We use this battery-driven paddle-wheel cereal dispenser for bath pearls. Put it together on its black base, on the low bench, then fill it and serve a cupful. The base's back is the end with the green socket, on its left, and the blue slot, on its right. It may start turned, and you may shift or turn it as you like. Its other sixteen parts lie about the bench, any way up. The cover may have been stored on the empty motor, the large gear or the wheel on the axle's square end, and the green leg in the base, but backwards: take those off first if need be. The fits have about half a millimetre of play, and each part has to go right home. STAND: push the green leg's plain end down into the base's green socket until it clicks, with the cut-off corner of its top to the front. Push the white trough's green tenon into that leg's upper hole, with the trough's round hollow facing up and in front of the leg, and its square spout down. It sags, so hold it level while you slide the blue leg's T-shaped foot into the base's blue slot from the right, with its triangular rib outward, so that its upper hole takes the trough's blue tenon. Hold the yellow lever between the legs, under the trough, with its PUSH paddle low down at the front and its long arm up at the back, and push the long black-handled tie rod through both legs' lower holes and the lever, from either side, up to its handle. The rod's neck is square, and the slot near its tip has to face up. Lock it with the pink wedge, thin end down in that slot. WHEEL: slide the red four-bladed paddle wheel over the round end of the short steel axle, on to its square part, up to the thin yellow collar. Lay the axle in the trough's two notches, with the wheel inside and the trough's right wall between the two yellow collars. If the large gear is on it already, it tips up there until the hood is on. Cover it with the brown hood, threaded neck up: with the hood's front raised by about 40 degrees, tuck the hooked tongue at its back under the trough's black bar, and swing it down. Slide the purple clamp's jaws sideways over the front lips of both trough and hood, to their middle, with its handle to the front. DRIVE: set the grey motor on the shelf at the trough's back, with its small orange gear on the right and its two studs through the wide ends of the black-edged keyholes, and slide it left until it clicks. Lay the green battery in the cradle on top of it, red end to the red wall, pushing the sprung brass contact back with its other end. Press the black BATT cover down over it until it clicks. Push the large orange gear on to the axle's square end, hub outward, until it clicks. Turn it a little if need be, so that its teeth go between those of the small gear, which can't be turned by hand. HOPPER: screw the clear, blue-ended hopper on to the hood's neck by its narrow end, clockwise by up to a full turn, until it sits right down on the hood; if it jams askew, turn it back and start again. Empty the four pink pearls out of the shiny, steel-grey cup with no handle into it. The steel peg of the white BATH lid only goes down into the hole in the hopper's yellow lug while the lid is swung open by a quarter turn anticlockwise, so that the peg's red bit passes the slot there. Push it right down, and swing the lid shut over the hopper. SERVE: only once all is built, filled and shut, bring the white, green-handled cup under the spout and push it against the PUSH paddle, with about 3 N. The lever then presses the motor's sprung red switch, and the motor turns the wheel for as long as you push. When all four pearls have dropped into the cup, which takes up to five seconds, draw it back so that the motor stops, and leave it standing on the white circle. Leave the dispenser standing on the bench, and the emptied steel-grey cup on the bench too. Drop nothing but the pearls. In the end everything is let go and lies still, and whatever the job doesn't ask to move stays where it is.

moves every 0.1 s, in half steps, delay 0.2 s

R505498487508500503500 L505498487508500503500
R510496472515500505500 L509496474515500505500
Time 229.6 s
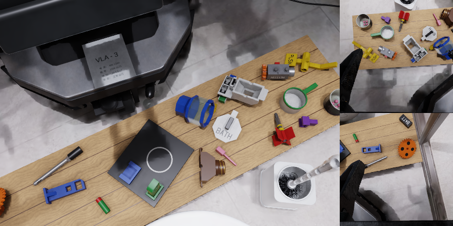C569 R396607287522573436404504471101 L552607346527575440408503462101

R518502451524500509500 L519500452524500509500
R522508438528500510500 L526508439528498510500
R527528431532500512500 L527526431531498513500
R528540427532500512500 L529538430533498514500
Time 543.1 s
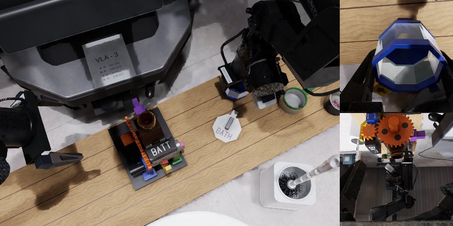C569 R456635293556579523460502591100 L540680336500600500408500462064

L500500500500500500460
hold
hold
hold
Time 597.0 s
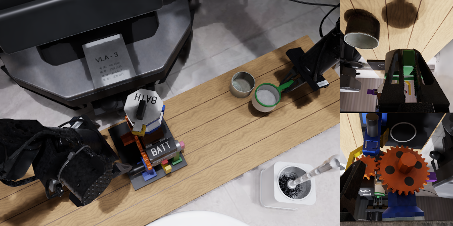C569 R471658291532591524438501578100 L561673328457588478547501412011

L366526477498508506490
L363524478500506506491
L365526475500504506491
L365526473498502506491
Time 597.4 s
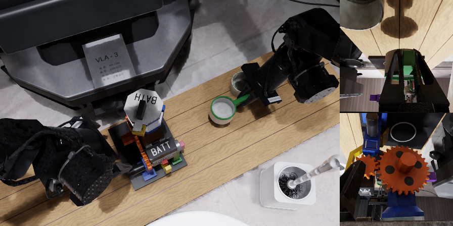C569 R471658291532591524437502578100 L537678322455587478543500410011

L370526472498500506491
L374524472495498507491
L408516478498500506491
L442512483
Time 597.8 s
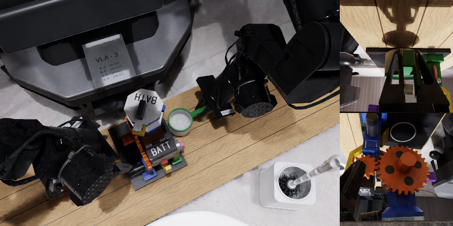C569 R471658291532591524437502578100 L512683316454586477545501411011

L470508483
L474504482
L480504491
L486504493
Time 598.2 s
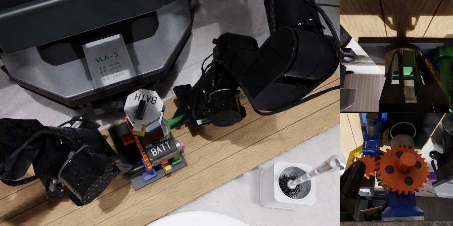C569 R471658291532591524437502578100 L501685312453585476545500411011

L489504494
L489504496
L491502497
L492502499
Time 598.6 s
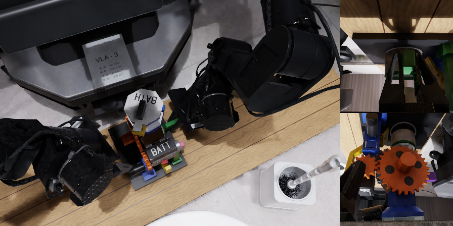C569 R471658291532591524437502578100 L499685310452585476545500411011

L496502501
hold
hold
L501502503
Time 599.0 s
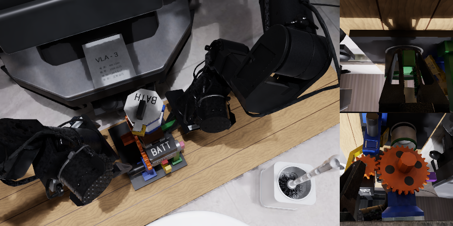C569 R471658291532591524437502578100 L497685309452585476545500411011

L501502503
hold
hold
L506502496
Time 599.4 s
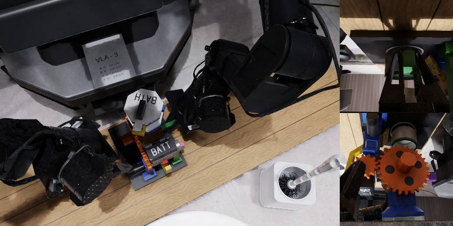C569 R471658291532591524437502578100 L497686310452585477544500410011

L508504490
L510502484
L511498483
L507496486
L508496484
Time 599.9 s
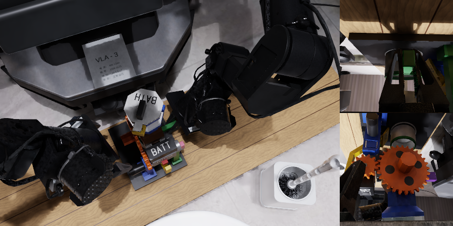C569 R471658291532591524437502578100 L498686309452585478544502410011

L508498484
L508498484
L509496482
L511496483
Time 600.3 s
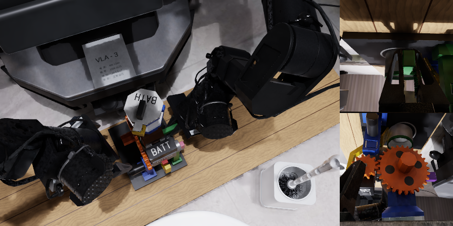C569 R471658291532591524437502578100 L498686307452585478544502410011

L510496484
L509498488
L508498490
L508498490
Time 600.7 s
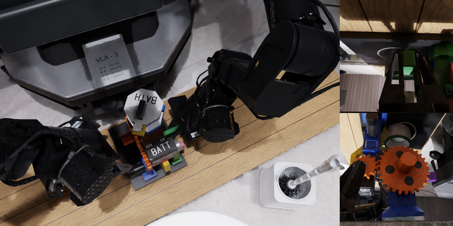C569 R471658291532591524437502578100 L499686306452585479544503410011

L508498490
L508498490
L506498489
L505496491
L505498491
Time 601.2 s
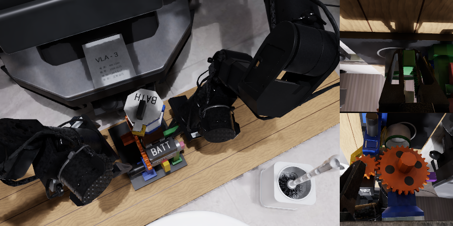C569 R471658291532591524437502578100 L499686306451585479544503410011

L503498491
L503498492
L502498494
hold
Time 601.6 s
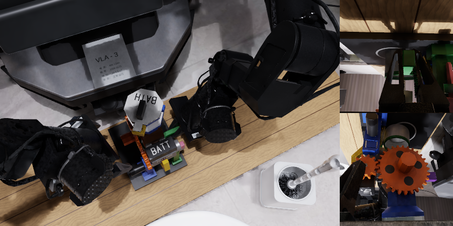C569 R471658291532591524437502578100 L499686306452585479544502410011

hold
hold
hold
hold
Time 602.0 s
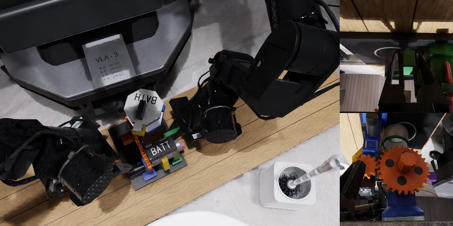C569 R471658291532591524437502578100 L500686305452585478544502410011

hold
hold
hold
hold
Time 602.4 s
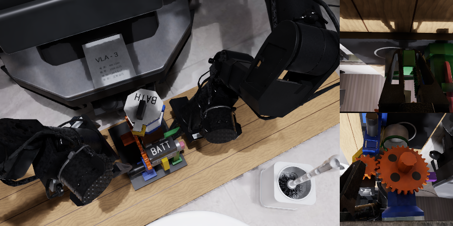C569 R471658291532591524437502578100 L500686305452585478544502410011

hold
hold
hold
hold
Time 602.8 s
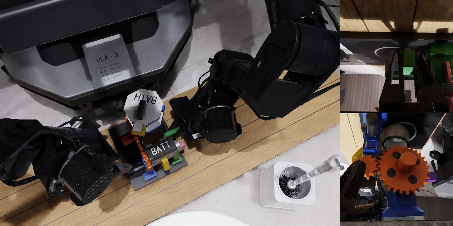C569 R471658291532591524437502578100 L500686305452585478544502410011

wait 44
L494500506
L490500511
L490500511
L489500517503502499490
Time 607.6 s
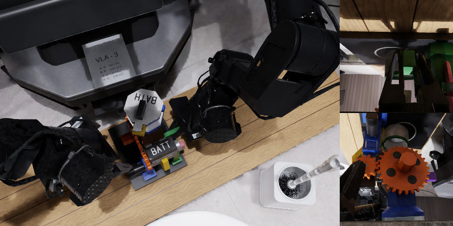C569 R471658291532591524437502578100 L499686306452585478544501410011

L488500521505502498490
L487500523505502498490
L485500529506504500490
L482500532506504500490
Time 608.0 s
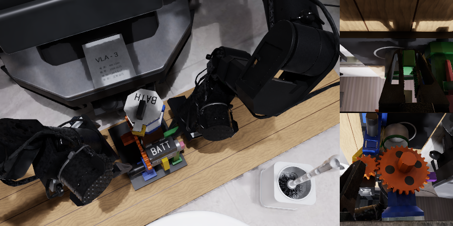C569 R471658291532591524437502578100 L499686305455586476546499411011

L484502533508506501490
L487504531508506503490
L491506531508506503490
L491506531508506501490
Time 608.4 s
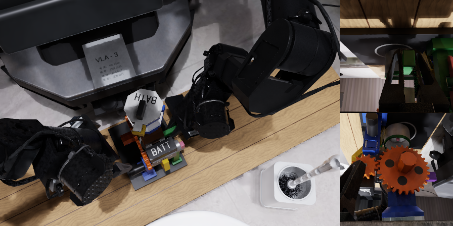C569 R471658291532591524437502578100 L498685306456586475546498411011

L491508531510504502490
L489508530509506503490
L493506525508504503490
L495504519506502500490
